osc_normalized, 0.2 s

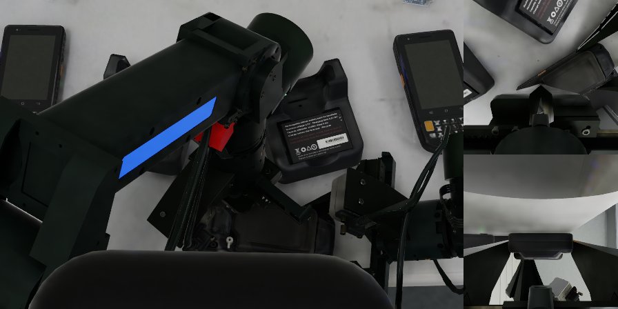R 375 -67 16, 12 89 -45, -99 13 -1, 68. L 409 10 40, 3 -1 -100, -66 -75 -1, 0. Camera -9 4 849, 50 1 -87, 2 -100 0

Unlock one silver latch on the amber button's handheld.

[0.000, 0.000, 0.000, 0.000, 0.000, 0.000, 0.35, -0.059, 0.013, 0.045, 0.002, 0.004, -0.003, 1.00]
